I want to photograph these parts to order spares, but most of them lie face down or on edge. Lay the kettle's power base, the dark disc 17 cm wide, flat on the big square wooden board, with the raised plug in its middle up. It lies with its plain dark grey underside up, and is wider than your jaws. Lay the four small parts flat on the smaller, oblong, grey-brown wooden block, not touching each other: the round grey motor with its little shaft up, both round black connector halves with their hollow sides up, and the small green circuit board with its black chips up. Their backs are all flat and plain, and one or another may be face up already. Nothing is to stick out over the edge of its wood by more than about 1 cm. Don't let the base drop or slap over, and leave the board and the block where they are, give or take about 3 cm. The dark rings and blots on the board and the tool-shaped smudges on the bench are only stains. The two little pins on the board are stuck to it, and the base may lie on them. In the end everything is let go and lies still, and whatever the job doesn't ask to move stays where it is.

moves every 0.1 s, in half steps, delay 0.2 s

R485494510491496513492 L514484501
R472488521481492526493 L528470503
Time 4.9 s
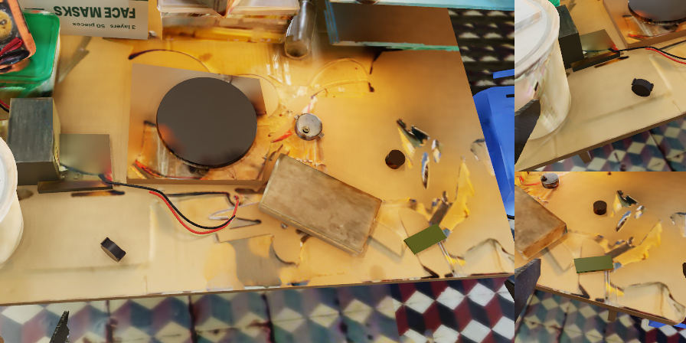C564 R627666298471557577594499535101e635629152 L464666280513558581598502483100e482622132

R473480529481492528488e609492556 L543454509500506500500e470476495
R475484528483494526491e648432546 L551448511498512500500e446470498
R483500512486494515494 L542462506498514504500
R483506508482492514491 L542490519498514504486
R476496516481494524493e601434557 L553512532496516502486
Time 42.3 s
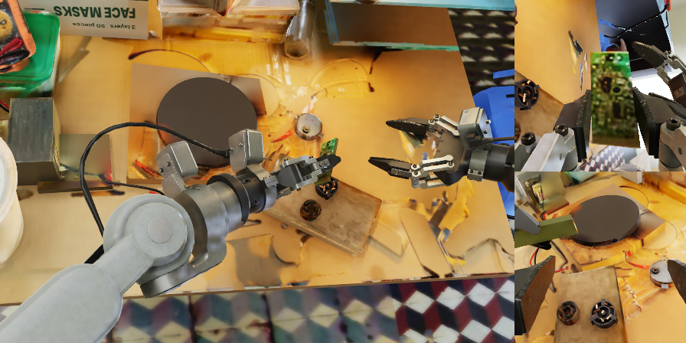C564 R575670343419547534547518586084e679576263 L558671332579538549546411495030e440638224

R493532529496504481495 L493528505514506536490
R493530529496506481495 L496528504514508536490
R491530529498506484500 L497526506514508536490
R491532527498504484500 L499528506515506534490
R491534527496504483500 L502528504515506534490
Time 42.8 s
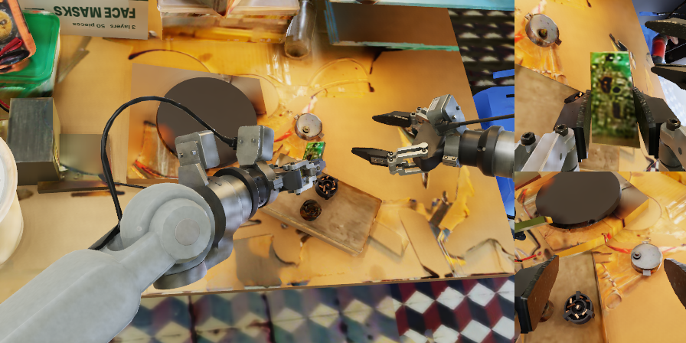C564 R573677349428559536553514584079e674575270 L555678334567553551569430483030e440635229

R491532527496504483500 L500530502514508536490
R491532527496504483500 L502528502514508536490
R491532527498504484500 L502528504515508534490
R489534527498504484500 L502530502515508534490
R489534525496504483500 L500532502514506536490
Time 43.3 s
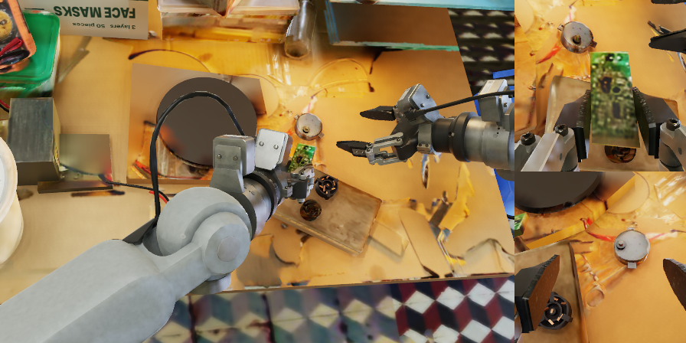C564 R571686356440571536558508581078e665574279 L552686337549566557587461470030e443635237

R489534527496504483500 L500534502514506536490e518494540
R489534527498506484500 L504534500514506536490e520492542
R489536525498506482500 L500534502514506536490
R488538521497502488500 L504542498508506523490
R486540523499502494500 L502550500503502510490
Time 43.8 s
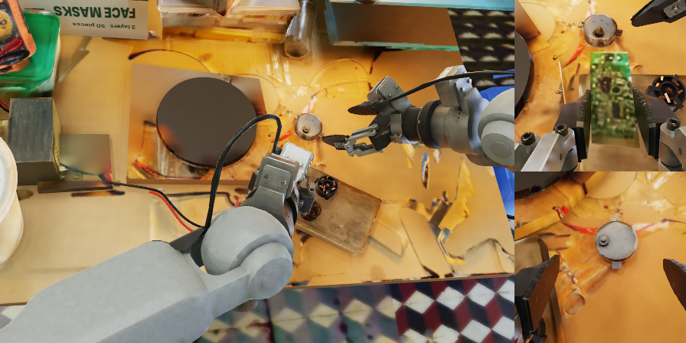C564 R568695361453581536562501578078e656575287 L551694338530570564592495462030e447635244

R496528516 L498546502
R497510506 L502540496e505500509
R500498504 L502522496500500500516e501494510
R500498504 L502506498500502502516
L502498500500500500514
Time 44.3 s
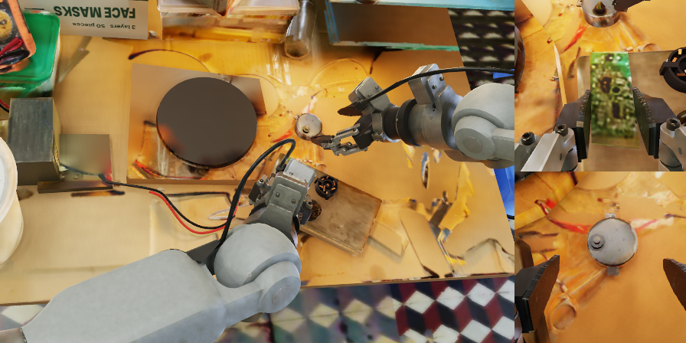C564 R567700364455582536563500578078e651578291 L551703338528571565592499462030e450635246

hold
L498478496
L495458493
L480442514496494502500e488472519
L470440535490488503500e494466534
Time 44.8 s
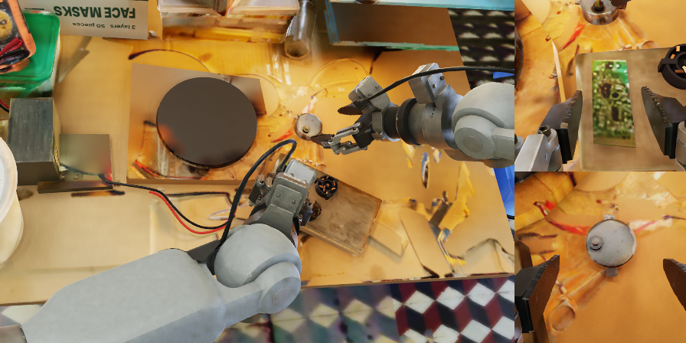C564 R567700364455582536563500578078e651578291 L550700337528571564592499461044e449633248

L472444541494490503500
L473458547494490501500
L468474553488488501500
L459472568488484503500e509458549
L473478549494490501500e501454544
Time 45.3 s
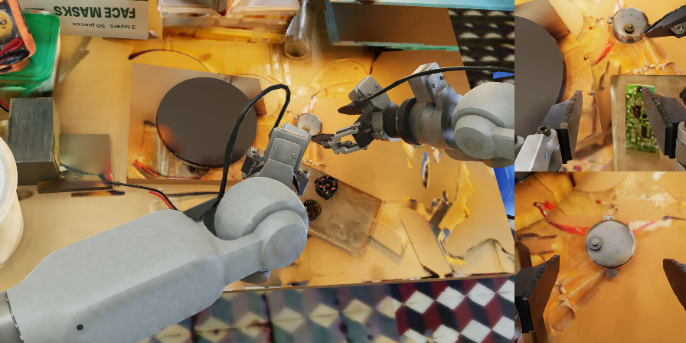C564 R567700364455582536563500578078e651578291 L543692345521579558595497470044e448627254

L473486549496492504500
L467500549487488505500
L457492568487484505500e521460546
L475486550494490501500e510454539
L469494549494492503506
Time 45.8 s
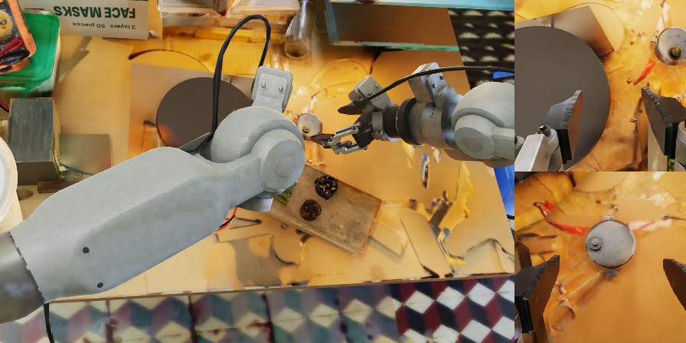C564 R567700364455582536563500578078e651578291 L535689356514584553598496480044e450620262

Re494492503 L466506551487490505506
Re494492503 L457502568487484505500
L473496547494490501500e520456536
L473502545492490501500e522450539
L462510554487488507500
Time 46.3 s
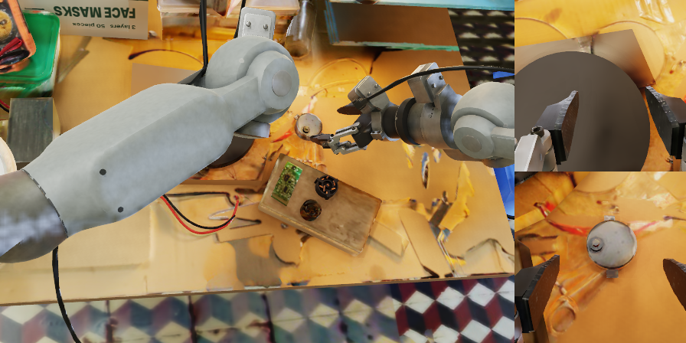C564 R566700364455582536563500578078e650577291 L528689369508588546599496489049e456612271

L457510562487486507500
L473508543492490503500
L479514532494492501500e526468525
L485520527496494502500e526464525
L479518528498496504500
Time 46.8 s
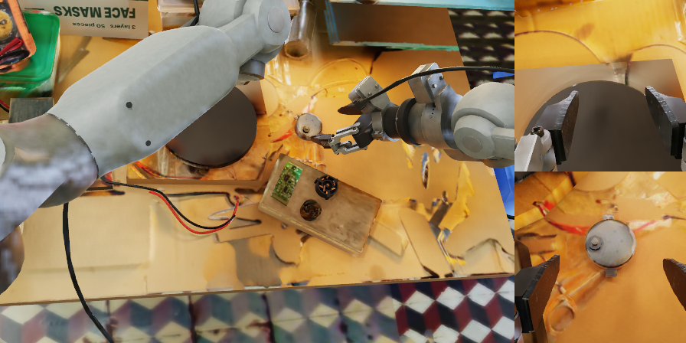C564 R567700364456582536563500578078e650577291 L521691380503593538600497499050e463605279

L484518518496496502500
L489514513
L495512512498498502500e522474516
L497512510e522470518
L491506511497500506500
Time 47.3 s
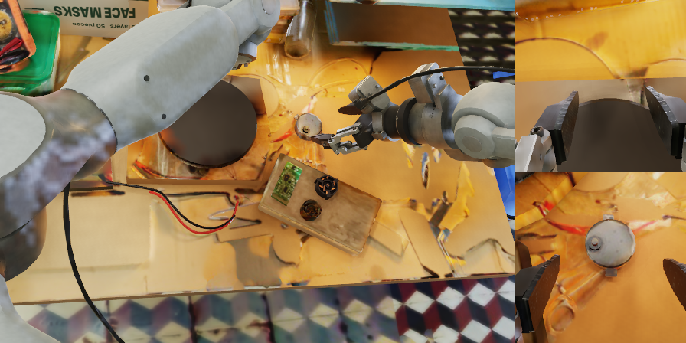C564 R567700364455582536563500578078e650577291 L518695385502594535600497503050e468601283

L493508509
L497508508
L497508506498498500500e515484510
L500508500e511484507
hold
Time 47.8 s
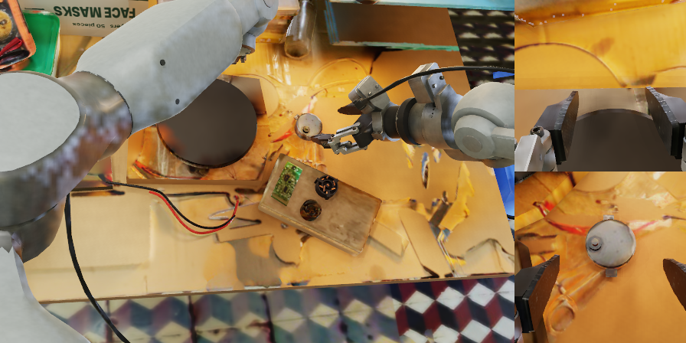C564 R567700364455582536563500578078e650577291 L516696387500594534600499503050e472597285

hold
L504502498
L504500498
hold
hold
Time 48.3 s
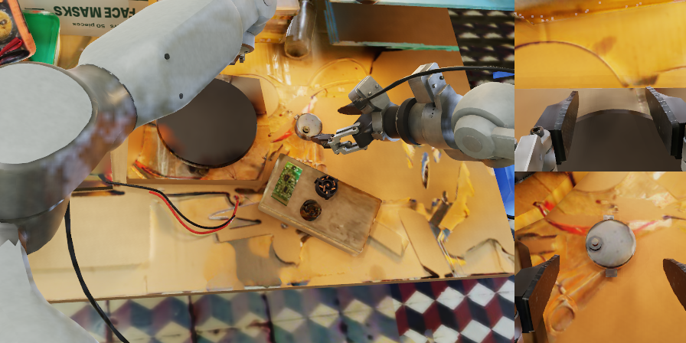C564 R567700364455582536563500578078e650577292 L516697387500594534600499504050e473596286

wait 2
R489520509500500500490 L502520502
R478538518500500500490 L502540502
R476546518498500500488 L498548496
R482542520500500500493 L493544491
R488532519500500498495 L496522481
R491526511 L497510468e476486495
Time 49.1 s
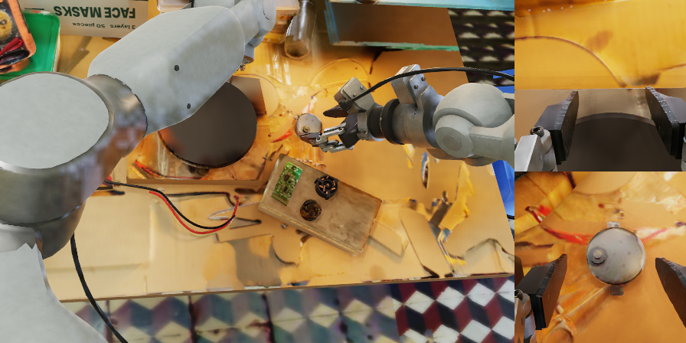C564 R562706367455582535563501578067e645581294 L517703387500594534600499504050e475598286

R495512508500500500460 L498502462e468478495
R500506504500502500460e485494506 L494502459
R502504502500502500460e485488506 L498506458
R502504498500500498460 L502504458
R504486496500500500460 L503506456
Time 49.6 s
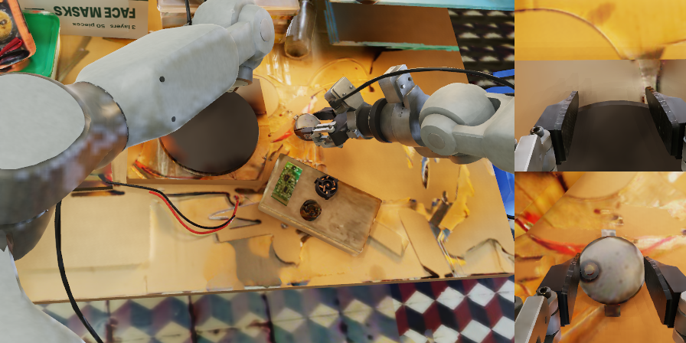C564 R560710369455582536563500578047e641583296 L516704380499594535600499504050e469596284

R507468495500500500460 L503506456
R510450479500502500490 L500506460
R514442463502506500490 L500508462
R508462467 L501508474e492486499
R509472455498506502490 L500508482e498484502
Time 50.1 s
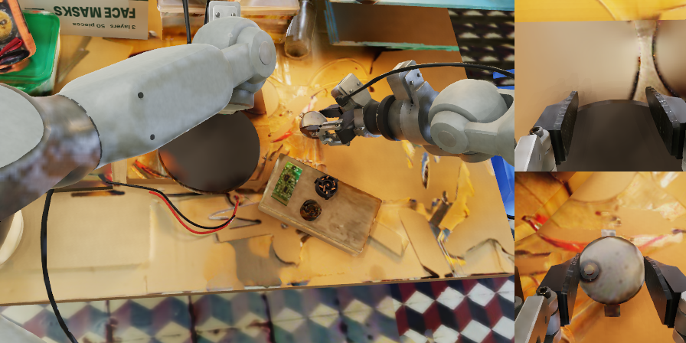C564 R563702366457582537565499576047e644578294 L517704372500594535600499504050e464595282

R518472444498512500490 L498508484
R523472434500516500490 L500508484
R518478427500514502490 L497492486
R518482423498514502490 L495476487
R522484426498514502490 L495464493
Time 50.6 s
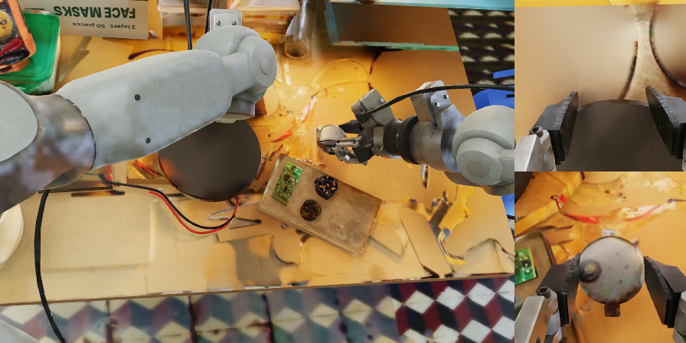C564 R568696355461582541571499570047e654572289 L517704369500594534600499504050e462593282

R520488426498514502490 L495460493505492492500
R522494424498516502490 L497458488508486485500
R520498428498514502490 L496466481506484483500
R520508428498514502490 L499464476508480479500
R523518430500514500490 L497460468511478475500
